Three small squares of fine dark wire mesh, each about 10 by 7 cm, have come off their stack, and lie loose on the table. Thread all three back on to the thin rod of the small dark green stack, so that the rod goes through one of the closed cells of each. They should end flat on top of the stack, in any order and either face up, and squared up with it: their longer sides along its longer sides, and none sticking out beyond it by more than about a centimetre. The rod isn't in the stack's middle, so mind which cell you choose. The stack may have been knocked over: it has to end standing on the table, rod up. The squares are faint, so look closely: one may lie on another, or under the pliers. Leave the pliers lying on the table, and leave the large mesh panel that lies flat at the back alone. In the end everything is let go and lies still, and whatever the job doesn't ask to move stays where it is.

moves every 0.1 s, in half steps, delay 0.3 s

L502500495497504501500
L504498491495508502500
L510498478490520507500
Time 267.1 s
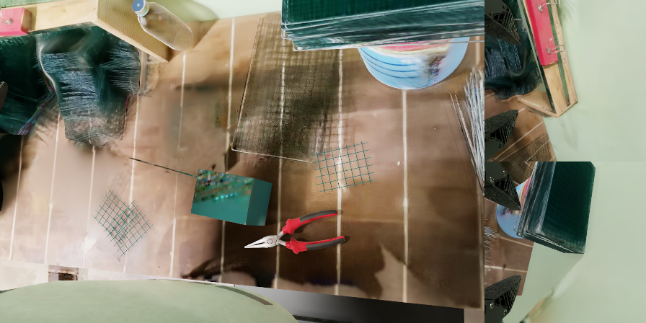C567 R536627307481559578597502522093e519617190 L343625319534557575591501458092e364616208

L517498468485528509500
L516498459482534512500e419450475
L519498454480540515500e411438473
L515500447480542520500
L518498449480542520500
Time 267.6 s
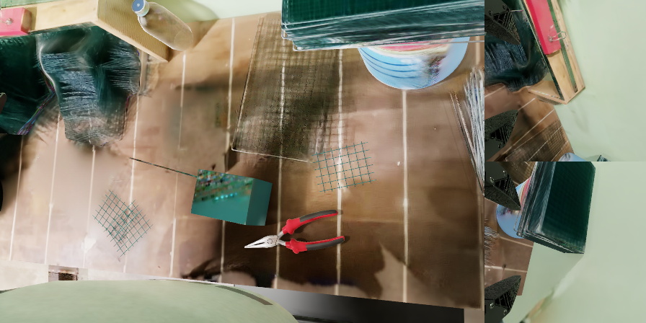C567 R536627307481559578597502522093e519617190 L347624313544565562581501441092e355610206

L520498450482542520500e430426486
L519496452484544521500e430420484
L515498447487542525500
L518496449487542525500
L520496450489544526500e456430496
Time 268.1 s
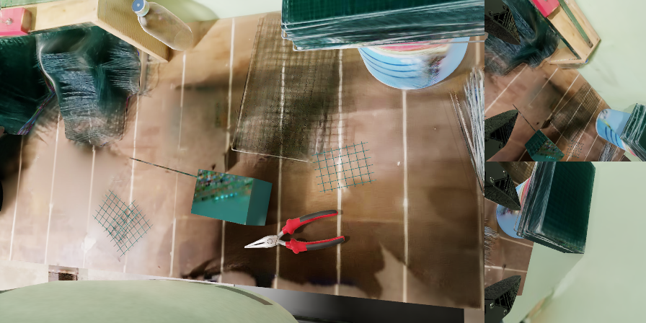C567 R536627307481559578597502522093e519617190 L353623300550581531552501415092e337594202

L521494453493544525500e459426495
L518496451493542525500
L519496454494540524500
L516496464497532521500
L513496471500526515500e482450492
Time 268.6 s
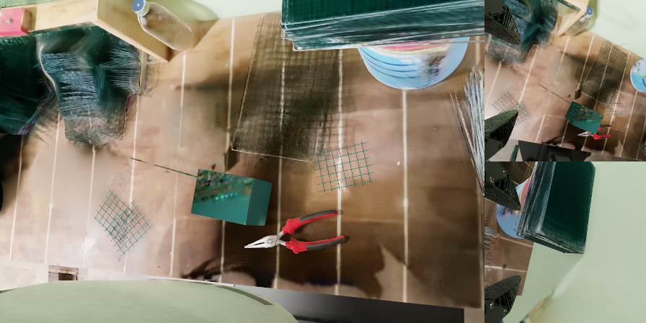C567 R536627307481559578597502522093e519617190 L357622289539592509519501402092e327580200

L509498480500518511500e482446492
L502498486499510508500
L503500493
Le496488498
Le496488498
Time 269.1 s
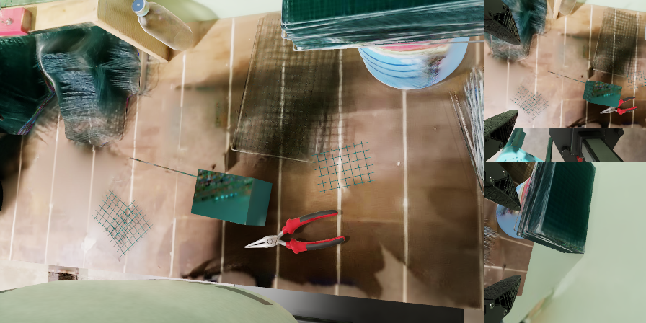C567 R536627307481559578597502522093e519617190 L361621281526596499496500400092e323570199

hold
hold
hold
L507508499499502497500
L512520499499502493500
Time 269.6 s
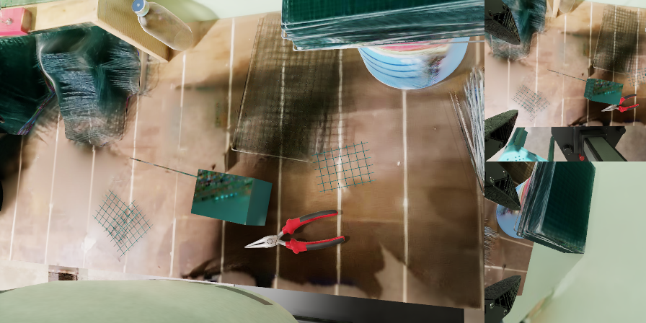C567 R536627307481559578597502522093e519617190 L361621281526597499495500400092e323568199

L526544492498504484500
L539562487497504477500e503494484
L552578482494504469500e502496490
L558584478494504469500
L563586478493504466500
L567584477493506466500
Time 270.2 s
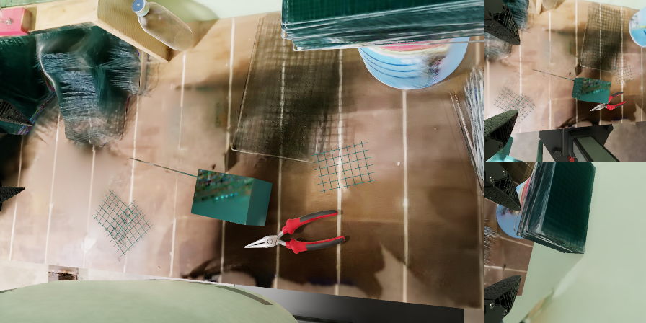C567 R536627307481559578597502522093e519617190 L370632280542591498491502400092e323569198

L564584480492506468500
L566582479491506467500
L566584479491506467500
L566584479492508468500
L564582478492508468500e543596532
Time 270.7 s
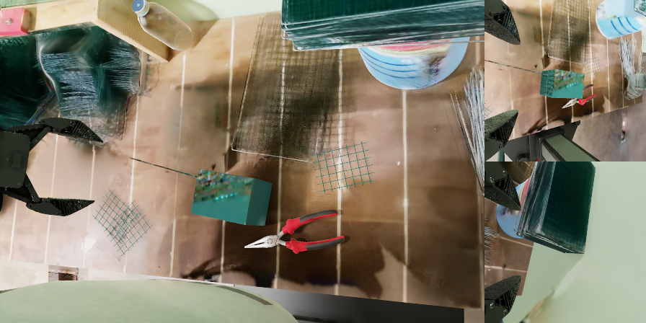C567 R536627307481559578597502522093e519617190 L388653276568573492486502401092e325575203

L566580484492506468500e569620518
L560568489493502473500
L547556497495502478500
L529540500498502486500
L517528501498500490500
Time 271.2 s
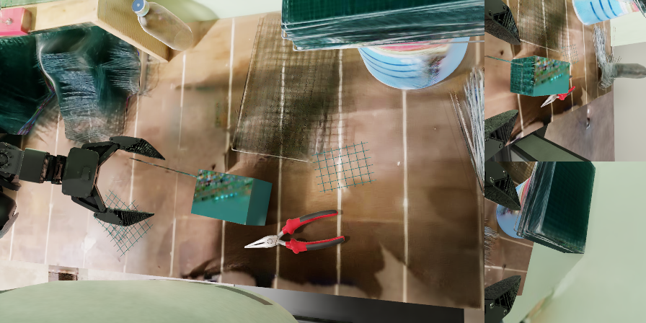C567 R536627307481559578597502522093e519617190 L404672271584551483480500402092e333592213

L506512501
L504504502
hold
hold
hold
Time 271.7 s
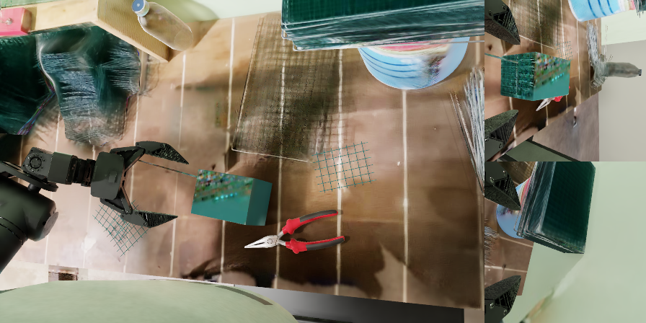C567 R536627307481559578597502522093e519617190 L407678270588544482480500402092e341602216

hold
L524502495
L543504493
L542504490
L533508491
L527510493
L523506493
L515508496
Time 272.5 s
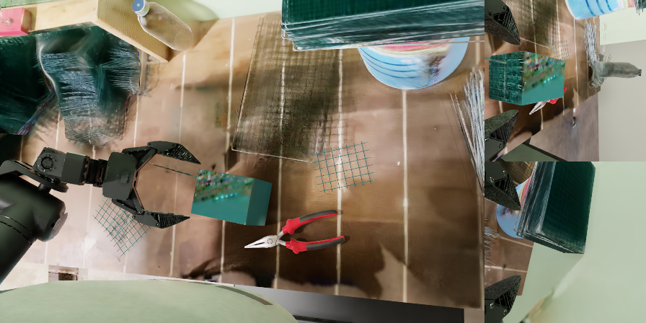C567 R536627307481559578597502522093e519617190 L414679270588544482480501402092e343604215

L512512499
L509512500
L504506500
L502506501
L502510501
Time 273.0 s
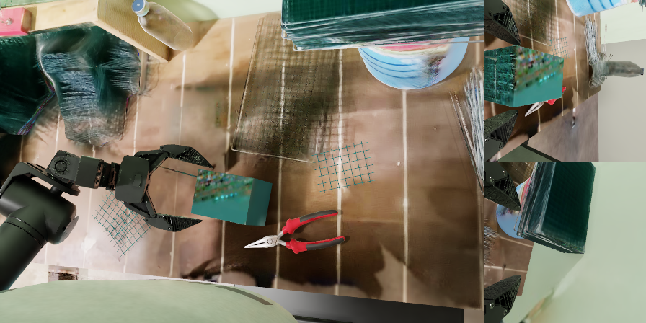C567 R536627307481559578597502522093e519617190 L418681269588544481479500402092e345605215

L502512501
L502512501
L500508500499498502472
L500502500499498502472
L501500498500500500477
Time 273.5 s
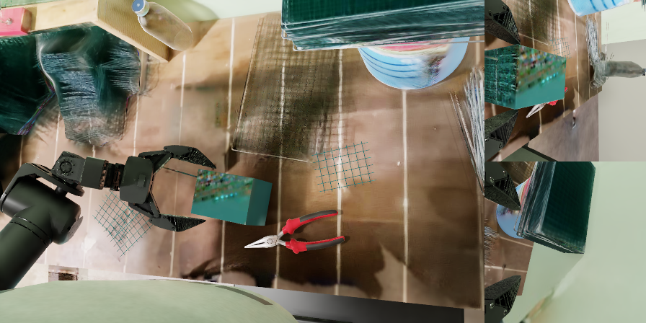C567 R536627307481559578597502522093e519617190 L419683269588544482480500402092e346606215

L498502499502500501486
L498502499502500501486
L498502499500500500486
hold
hold
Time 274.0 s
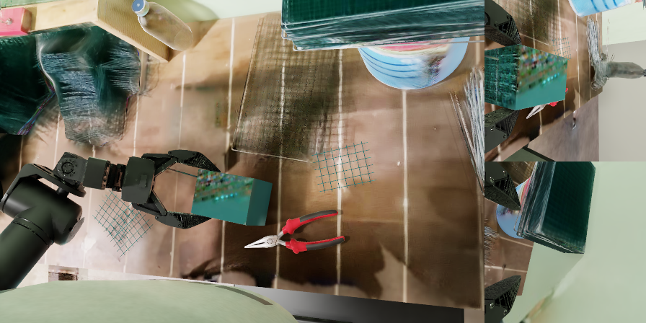C567 R536627307481559578597502522093e519617190 L419684269588544482480500402079e346606215

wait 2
L497496501501500503490
L498490499
L498482499502500510490
L499474502503500517490
L497466503507502523490
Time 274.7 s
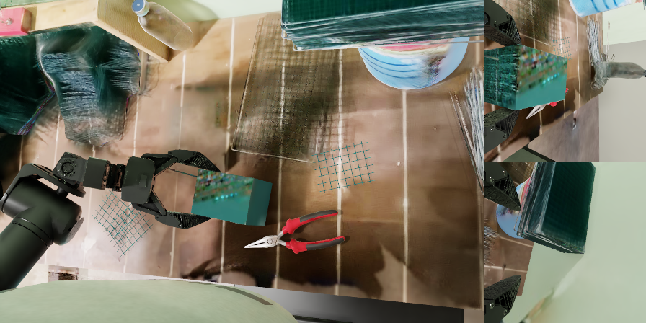C567 R536627307481559578597502522093e519617190 L419683268588545482480500402079e344605214

L495462502508502526490
L489464504510504531490
L482468505510504535490
L477468507510502535490
L474470508510502535490
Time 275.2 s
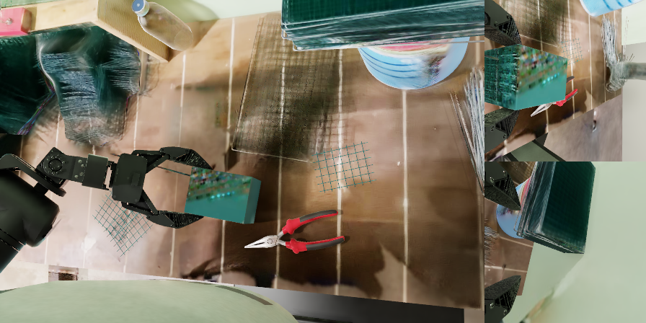C567 R536627307481559578597502522093e519617190 L416679269574566485481499402079e336596211

L471474511510504537490
L471476511508504536490e491488516
L468480512509504535490e495496520
L469484515511502534490
L467488514510502535490
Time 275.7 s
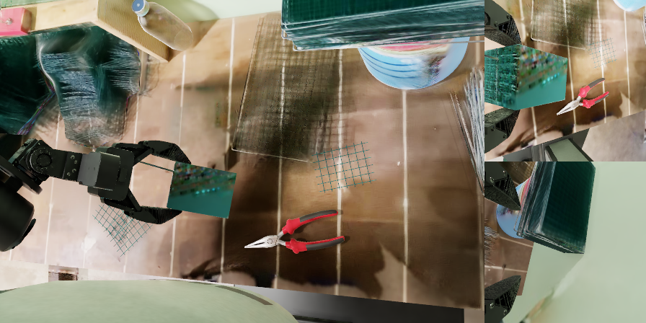C567 R536627307481559578597502522093e519617190 L405675272545589490481499402079e330588213

L469490510508504536490
L471494511508504536490
L471498511509502535490
L477504507507502534490
L478508505505502537490
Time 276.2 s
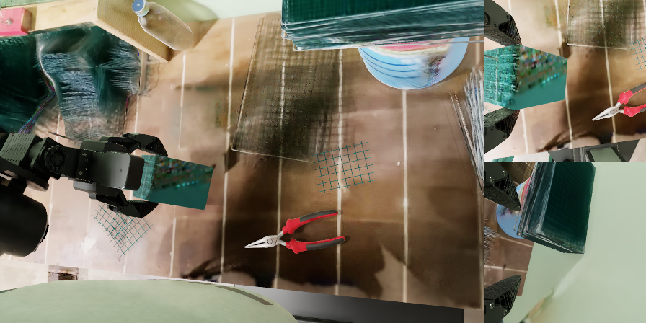C567 R536627307481559578597502522093e519617190 L393673276510599498481500402079e331591220

L484512506507502538490
L489516506508502536490
L492524503506504525490
L500512504503502519490e512440679
L501512503498502514490e536420729
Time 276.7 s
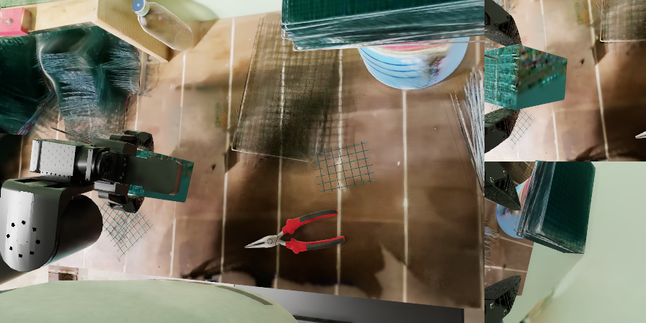C567 R536627307481559578597502522093e519617190 L386675278476597505480500402079e339598232

L478502510501504518490e529422690
L446498513502502521490e517434628
L450494515503502517490e506456569
L482494512504502506490
hold
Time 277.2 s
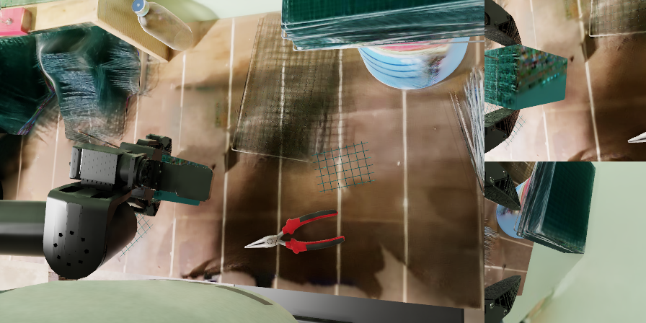C567 R536627307481559578597502522093e519617190 L388679278470595504480498402079e344595252

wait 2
L502498501500502500490
L501498503502504501490
L497500507501508503490
L494500508502512505490
L489498515504514506490
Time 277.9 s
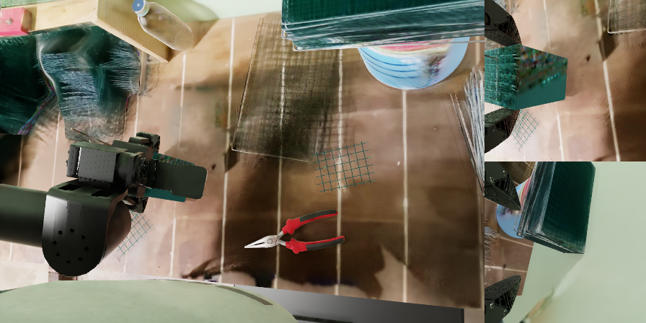C567 R536627307481559578597502522093e519617190 L385678279467594507478499402079e345591259

L485500515503518508490e486502478
L484502517505520509490e483502475
L483506514503518508490
L486506511504514506490
L487506509504512506490
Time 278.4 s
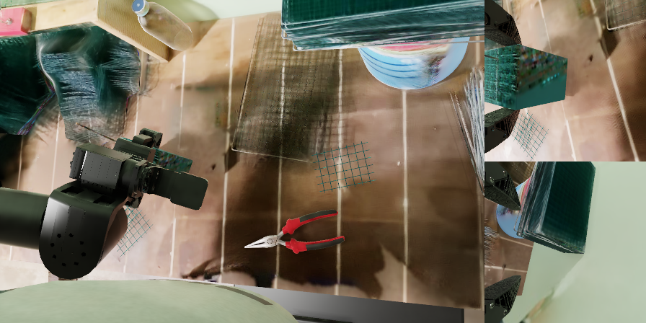C567 R536627307481559578597502522093e519617190 L383678283463592515463500407079e343590258

L490508507502508505490
L494510504
L498506504500500500514e497506488
L502502501500500500513e496504489
L497500501501500498511
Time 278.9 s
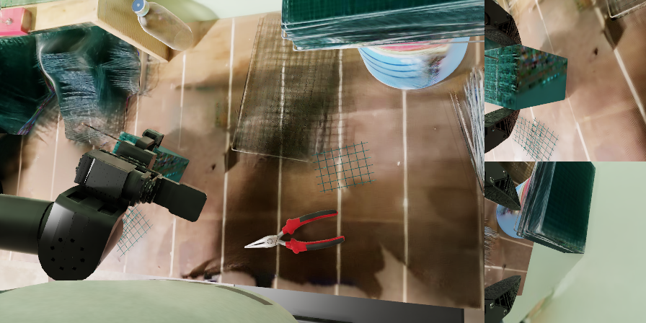C567 R536627307481559578597502522093e519617190 L381680285460590520455500411079e342590256

L497502497500500500506
L497500497
L499502497
L499502497
L500502496
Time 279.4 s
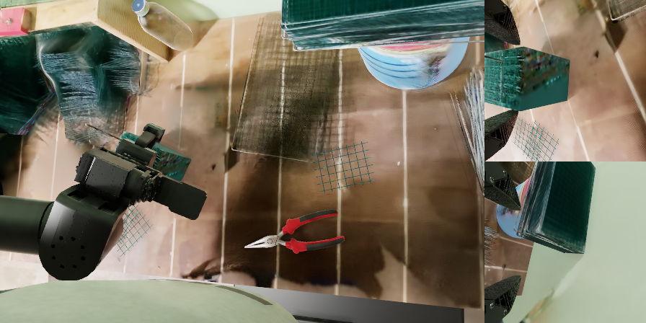C567 R536627307481559578597502522093e519617190 L381680285461590520455501411092e341591255

L500502496
L499502497
L499502497
L499502497
L499502497
L499502497
hold
L507496494497500497500
L514490493496500494500
L529478489493500486500
L541472486490500478500
L557466486490500474500
L564464485489498471500
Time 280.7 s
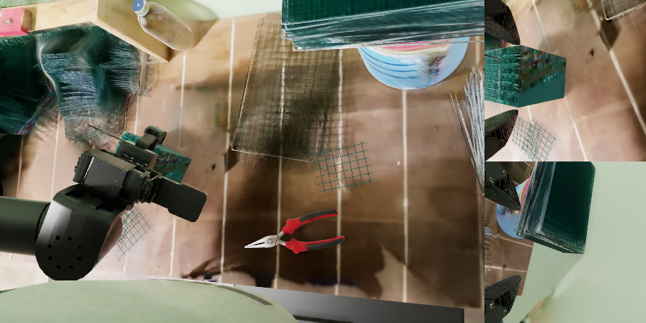C567 R536627307481559578597502522093e519617190 L384679282465592516455499411092e340590254

L578470487487494470500
L586476488487490470500
L594484496490486469492
L595490499492480470492
L593498502493476471493
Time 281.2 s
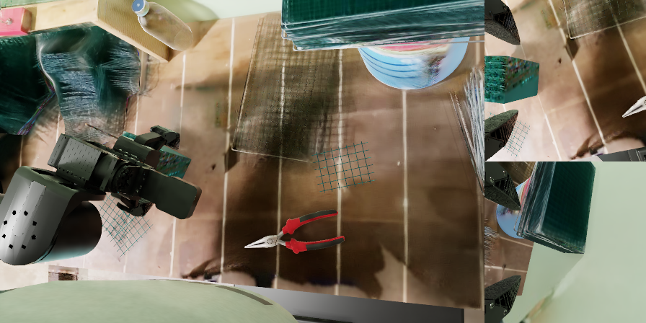C567 R536627307481559578597502522093e519617190 L402673278490599503459499409092e339589253

L593506502493476473500e540558474
L590514505494472475500e548566467
L589518503495470476500
L589522503496470479500
L589526503496470480500
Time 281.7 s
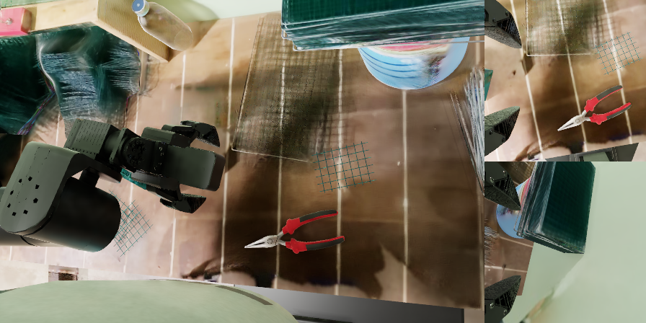C567 R536627307481559578597502522093e519617190 L426673278515599497478500402084e348600249

L591534503497470481500e578564439
L591540503499470482500e586560427
L586550495498474486500
L581554495499480488500
L563554496499488493500
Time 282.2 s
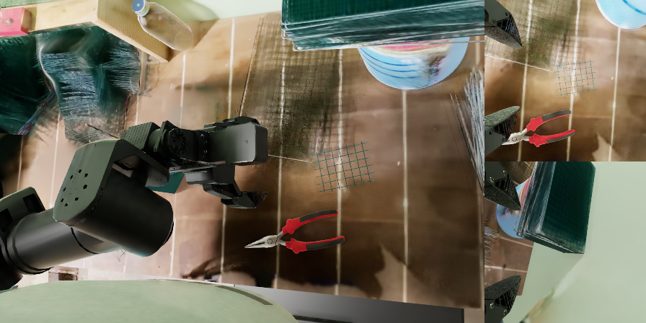C567 R536627307481559578597502522093e519617190 L449681280532595503505501400084e365614239

L544552494497492497500
L522538499e533508475
L510526498e519504482
L503512499
hold
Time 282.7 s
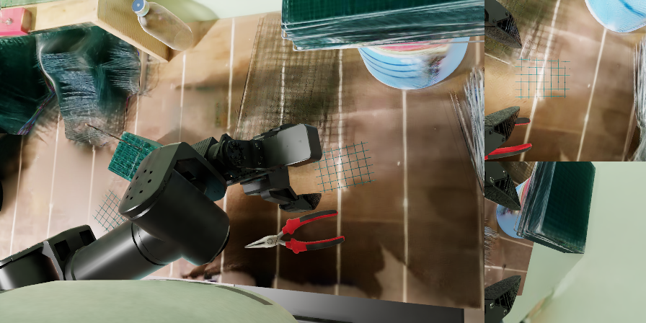C567 R536627307481559578597502522093e519617190 L463693279537593506515500401084e379621228

hold
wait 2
L499508502
L499516502500498500500
L498518499
L499514497
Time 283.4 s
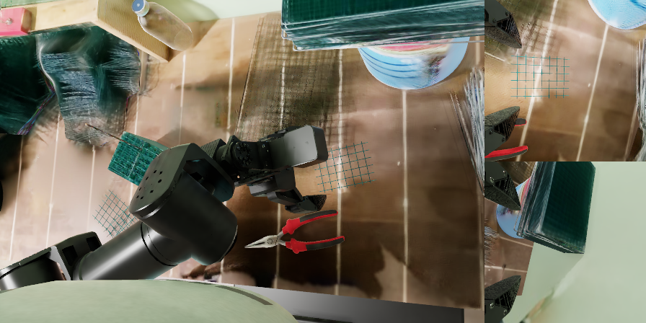C567 R536627307481559578597502522093e519617190 L463695279537593506516500401084e381621226

L500512500
L500510500500498500500
L500506500
L501506498500500500491
L500508500500500500491e493498510
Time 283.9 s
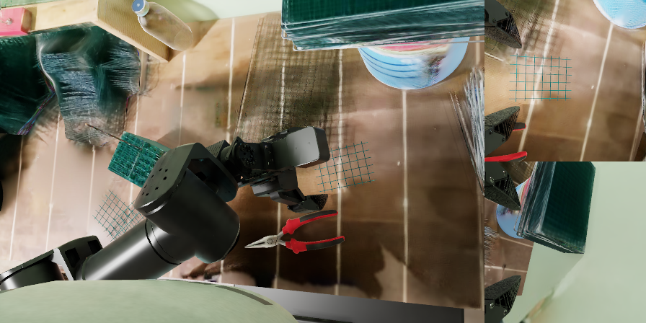C567 R536627307481559578597502522093e519617190 L463699280537593507517500401084e382621225

L499506497500500500487e492498512
L494504504502500501491
L497502503500500500483
L497500501500500500486
L498502499500500500490
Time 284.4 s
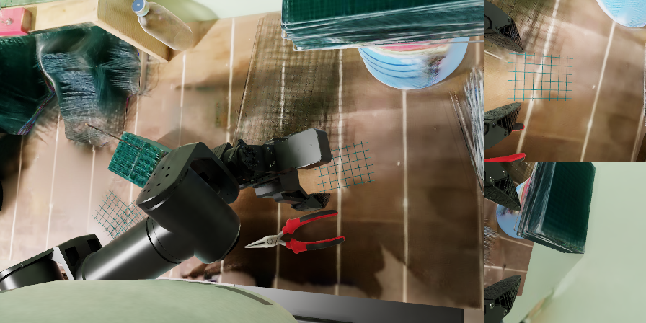C567 R536627307481559578597502522093e519617190 L464700279537593507518500402071e382621226

L498502499500500500490
L496502498499500502490
hold
hold
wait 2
L496490500
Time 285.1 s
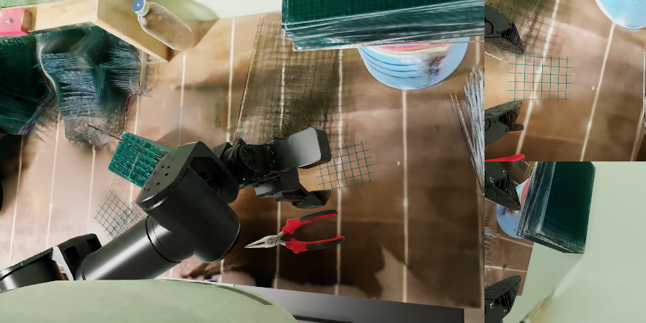C567 R536627307481559578597502522093e519617190 L464700280537593507518500402068e381621226

L494478499
L483448499501506498490
L472426498503510497490
L455410502504514500490
L447400496503516499490
L439396503503518497490
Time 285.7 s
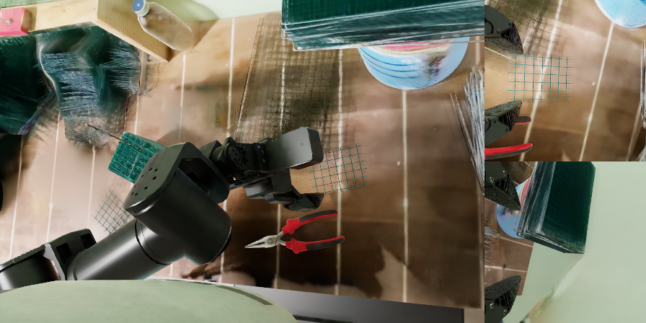C567 R536627307481559578597502522093e519617190 L459691278537593505515499401068e375619229

L436400502503518499490
L431402506504516500490e428460523
L432402505504518500490e432458511
L428408505503516499490
L423408511503516499490
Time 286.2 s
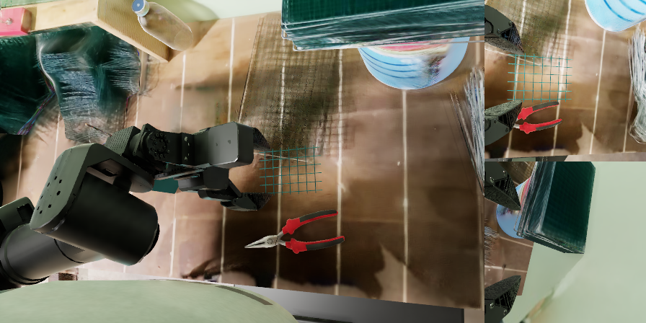C567 R536627307481559578597502522093e519617190 L444666277538593499500499400068e356610237

L418410516504516500490
L416412515504516500490
L411416517504516502490
L407420522504514502490
L404426529504514500490
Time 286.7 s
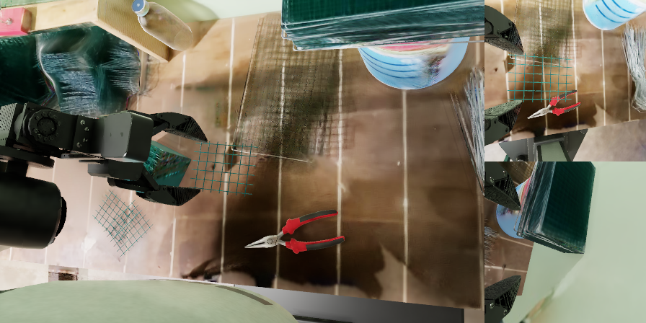C567 R536627307481559578597502522093e519617190 L425644277538592492483498401068e338596236

L398430531506514501490e442412454
L391440537505512502490e452418455
L387448541505512504490
L392470539501510503490
L402484542502510501490e489476480
